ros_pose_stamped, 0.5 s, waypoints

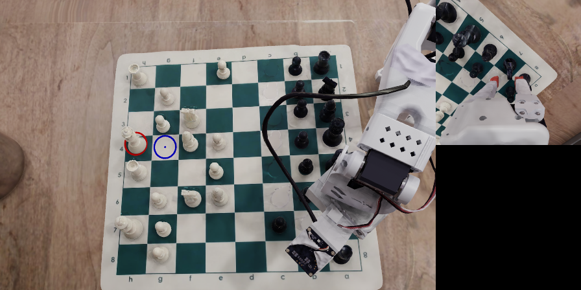R 100 173 59, 3 0 -100, -64 77 -2, 21. Camera 201 262 558, 8 -35 -93, -100 3 -10
pose: {position: {x: 0.1004, y: 0.1729, z: 0.0592}, orientation: {x: -0.340, y: 0.940, z: -0.003, w: 0.014}}
gripper: {position: 0.0211}

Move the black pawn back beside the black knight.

pose: {position: {x: 0.1666, y: 0.1445, z: 0.0617}, orientation: {x: -0.334, y: 0.942, z: -0.010, w: 0.006}}
gripper: {position: 0.0221}
